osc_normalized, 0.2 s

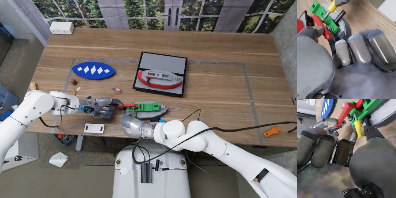R 382 74 90, 80 3 -60, -5 -99 -12, 10, tips -61 -154 223, -61 -173 224, -31 -144 132, -12 -150 119, 3 -158 114. L 444 124 100, -13 -99 -7, -2 7 -100, 8, tips -61 156 217, -61 172 218, -29 146 128, -12 151 120, 5 160 111. Camera 121 -9 855, 42 1 -91, 0 -100 -2

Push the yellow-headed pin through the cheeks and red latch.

[0.038, 0.002, 0.000, 0.000, 0.000, 0.000, 1.00, 0.000, 0.000, 0.000, 0.000, 0.000, 0.000, 0.000, 0.000, 0.000, 0.000, 0.000, 0.000, 0.000, 0.000, 0.000, 0.000, 0.000, 0.000, 0.000, 0.000, 0.000, 1.00, 0.000, 0.000, 0.000, 0.000, 0.000, 0.000, 0.000, 0.000, 0.000, 0.000, 0.000, 0.000, 0.000, 0.000, 0.000]
